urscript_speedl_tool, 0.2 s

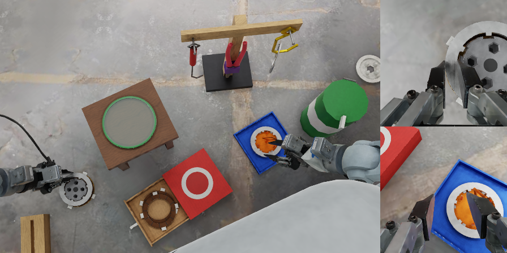R 239 1093 201, -59 77 25, 40 0 92, 39. L -376 1164 130, 48 86 17, 26 5 -96, 14. Camera 1200, 0 97 24, 100 0 0

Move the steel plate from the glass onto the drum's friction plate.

speedl(in_tool([0.000, 0.000, 0.000, 0.00, 0.00, 0.00]), a=5) # right
rq_move(154) # right
speedl(in_tool([-0.006, 0.000, -0.003, 0.01, -0.04, -0.04]), a=5) # left
rq_move(183) # left
